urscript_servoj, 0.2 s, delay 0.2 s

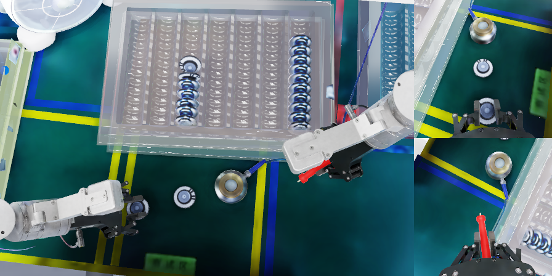R joints 84 52 -106 -106 24 13 61, 306 -102 114, -22 36 -91, 86 52 0, 13. L joints -62 90 120 -119 -35 -6 -16, 209 201 46, 25 -65 -72, -93 -36 1, 22. Camera 149 14 890, 23 9 -97, 12 -99 -6
servoj([1.4730, 0.9117, -1.8581, -1.8519, 0.4192, 0.2291, 1.0671]) # right
rq_move(207) # right
servoj([-1.0767, 1.5786, 2.0989, -2.0776, -0.6189, -0.0980, -0.2800]) # left
rq_move(177) # left

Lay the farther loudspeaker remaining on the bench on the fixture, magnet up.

rq_move(255) # right
servoj([-1.1312, 1.3571, 2.0272, -2.2449, -0.8083, 0.1941, -0.0507]) # left
rq_move(253) # left
